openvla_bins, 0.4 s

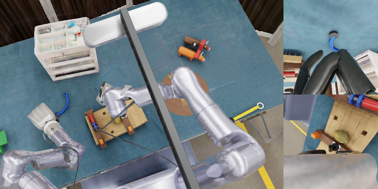R -98 57 1211, 37 68 64, -64 -32 70, 21, tips -12 98 110, -31 113 140, -31 74 86, -43 74 67, -58 71 57. L -365 85 1249, 31 -10 95, -72 -67 16, 29, tips 20 95 118, 44 116 141, 34 77 77, 47 83 63, 62 81 51. Camera 1262, 0 -35 -94

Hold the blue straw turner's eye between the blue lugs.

128 128 128 128 128 128 71 128 128 128 128 128 128 128 128 128 128 128 128 128 128 128 134 124 141 122 126 115 94 128 128 128 128 128 128 128 128 128 128 128 128 128 128 128
